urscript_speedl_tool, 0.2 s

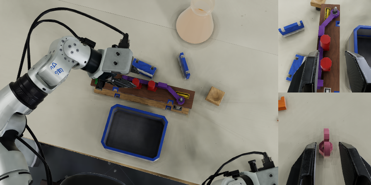R 329 889 22, 84 51 20, 24 -1 -97, 24. L -13 765 234, 75 64 -17, -21 -1 -98, 28. Camera 918, 0 97 25, 100 0 0

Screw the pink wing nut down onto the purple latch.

speedl(in_tool([-0.002, -0.002, 0.024, 0.00, 0.00, 0.00]), a=5) # right
rq_move(182) # right
speedl(in_tool([0.000, 0.000, 0.000, 0.00, 0.00, 0.00]), a=5) # left
rq_move(169) # left
